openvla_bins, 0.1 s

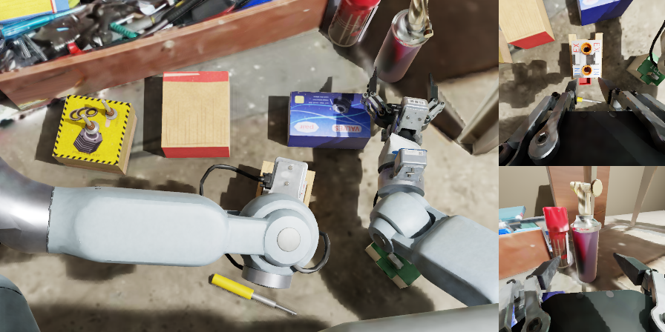R 277 -172 1126, 12 -89 44, 99 12 -3, 96. L 47 86 1007, 5 3 100, 98 21 -5, 37. Camera 1177, 0 -26 -97

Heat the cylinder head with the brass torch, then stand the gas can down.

129 119 132 127 128 128 244 128 128 128 128 128 128 96
